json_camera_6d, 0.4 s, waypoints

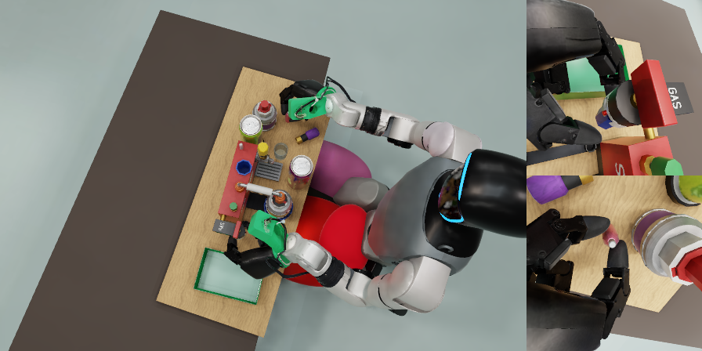R 71 -164 1132, -36 55 75, -69 -70 18, 15, tips 5 76 130, 3 101 124, -42 41 60. L -52 139 986, -38 -48 79, 87 -48 13, 31, tips 4 -66 130, 0 -105 126, -42 -41 59. Camera 1110, 0 -26 -97
{"right": {"position": [0.071, -0.164, 1.132], "rotation": [-0.628, 0.454, -0.632, -0.691, -0.699, 0.184], "gripper": 0.015, "thumb": [0.005, 0.076, 0.130], "index": [0.003, 0.101, 0.124], "middle": [-0.042, 0.041, 0.060]}, "left": {"position": [-0.052, 0.139, 0.986], "rotation": [-0.319, -0.734, -0.599, 0.868, -0.480, 0.126], "gripper": 0.031, "thumb": [0.004, -0.066, 0.130], "index": [0.000, -0.105, 0.126], "middle": [-0.042, -0.041, 0.059]}}

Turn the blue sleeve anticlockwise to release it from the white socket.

{"right": {"position": [0.071, -0.164, 1.132], "rotation": [-0.626, 0.455, -0.633, -0.693, -0.697, 0.184], "gripper": 0.000, "thumb": [0.005, 0.076, 0.130], "index": [0.003, 0.101, 0.124], "middle": [-0.042, 0.041, 0.060]}, "left": {"position": [-0.054, 0.139, 0.984], "rotation": [-0.306, -0.739, -0.599, 0.875, -0.467, 0.128], "gripper": 0.040, "thumb": [0.004, -0.066, 0.130], "index": [0.000, -0.105, 0.126], "middle": [-0.042, -0.041, 0.059]}}
